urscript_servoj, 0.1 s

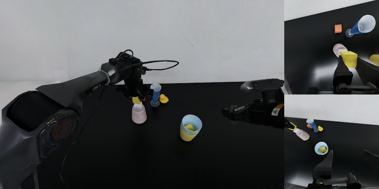R joints 8 60 -36 1 29 -2, 282 -261 237, 63 8 -77, 13 -99 0, 83. L joints -30 120 -98 6 59 -24, 415 70 155, 23 -5 -97, -20 -98 0, 31. Camera 20 33 629, 66 2 -75, -1 -100 -4
servoj([0.1430, 1.0485, -0.6270, 0.0204, 0.5112, -0.0306]) # right
rq_move(44) # right
servoj([-0.5239, 2.0992, -1.7091, 0.1116, 1.0299, -0.4116]) # left
rq_move(175) # left

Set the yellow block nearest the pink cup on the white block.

servoj([-0.5227, 2.1092, -1.6844, 0.1093, 0.9997, -0.4120]) # left
rq_move(190) # left
